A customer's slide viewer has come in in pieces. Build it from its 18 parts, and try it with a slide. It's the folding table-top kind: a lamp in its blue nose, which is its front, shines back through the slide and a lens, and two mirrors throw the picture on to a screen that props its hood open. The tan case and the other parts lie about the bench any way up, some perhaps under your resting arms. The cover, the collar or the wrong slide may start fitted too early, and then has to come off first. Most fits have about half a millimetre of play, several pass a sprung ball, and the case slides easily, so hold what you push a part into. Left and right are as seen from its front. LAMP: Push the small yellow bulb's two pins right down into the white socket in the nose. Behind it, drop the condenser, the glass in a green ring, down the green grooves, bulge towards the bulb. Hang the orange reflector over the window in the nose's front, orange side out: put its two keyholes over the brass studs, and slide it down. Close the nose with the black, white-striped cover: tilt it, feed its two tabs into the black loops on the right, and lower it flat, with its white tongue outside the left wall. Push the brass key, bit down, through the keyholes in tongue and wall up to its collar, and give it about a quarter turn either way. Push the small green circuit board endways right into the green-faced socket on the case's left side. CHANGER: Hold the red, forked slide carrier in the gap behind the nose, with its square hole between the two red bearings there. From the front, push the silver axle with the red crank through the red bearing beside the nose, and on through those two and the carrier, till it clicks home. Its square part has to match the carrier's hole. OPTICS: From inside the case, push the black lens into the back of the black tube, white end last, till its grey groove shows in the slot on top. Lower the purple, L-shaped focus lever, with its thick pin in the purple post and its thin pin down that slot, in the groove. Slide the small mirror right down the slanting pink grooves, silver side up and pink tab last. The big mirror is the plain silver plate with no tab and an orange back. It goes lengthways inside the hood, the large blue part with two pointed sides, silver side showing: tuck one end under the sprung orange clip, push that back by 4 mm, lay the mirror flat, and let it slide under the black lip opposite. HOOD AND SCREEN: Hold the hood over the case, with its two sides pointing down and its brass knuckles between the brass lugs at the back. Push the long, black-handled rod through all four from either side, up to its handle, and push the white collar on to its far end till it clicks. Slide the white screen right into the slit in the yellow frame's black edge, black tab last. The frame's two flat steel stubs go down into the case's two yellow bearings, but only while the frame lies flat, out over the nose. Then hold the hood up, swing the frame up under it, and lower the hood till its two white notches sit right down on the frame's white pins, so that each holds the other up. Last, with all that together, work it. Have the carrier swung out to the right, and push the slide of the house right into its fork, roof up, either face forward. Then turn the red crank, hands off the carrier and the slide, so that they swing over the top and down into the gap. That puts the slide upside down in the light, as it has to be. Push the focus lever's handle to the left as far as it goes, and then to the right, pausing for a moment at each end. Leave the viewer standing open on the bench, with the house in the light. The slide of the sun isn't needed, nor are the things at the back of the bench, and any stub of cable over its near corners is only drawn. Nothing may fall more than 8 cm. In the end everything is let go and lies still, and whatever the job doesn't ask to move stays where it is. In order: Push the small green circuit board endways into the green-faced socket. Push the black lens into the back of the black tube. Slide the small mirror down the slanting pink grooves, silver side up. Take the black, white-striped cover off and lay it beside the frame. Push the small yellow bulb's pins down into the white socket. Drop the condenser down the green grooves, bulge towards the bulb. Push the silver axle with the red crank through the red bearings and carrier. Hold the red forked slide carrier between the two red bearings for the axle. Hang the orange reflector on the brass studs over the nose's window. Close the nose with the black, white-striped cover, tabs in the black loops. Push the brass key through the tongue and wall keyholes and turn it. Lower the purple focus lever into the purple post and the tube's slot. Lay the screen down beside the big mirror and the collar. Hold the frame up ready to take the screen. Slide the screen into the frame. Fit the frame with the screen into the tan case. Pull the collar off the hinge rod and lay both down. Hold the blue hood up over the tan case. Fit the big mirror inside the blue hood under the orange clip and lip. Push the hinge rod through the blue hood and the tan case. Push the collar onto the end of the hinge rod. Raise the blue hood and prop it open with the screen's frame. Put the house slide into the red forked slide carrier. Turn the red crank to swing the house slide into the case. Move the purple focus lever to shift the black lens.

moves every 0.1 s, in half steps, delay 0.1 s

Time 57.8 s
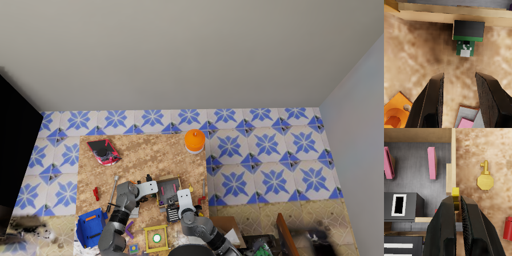C564 R496772307484570570598501522005e539744250 L458783308529595507529498404025e442726260

L488512484493496503475
L490512486494496501475
L490512486494496501487
L492512487494496501500
L496510489496496501500
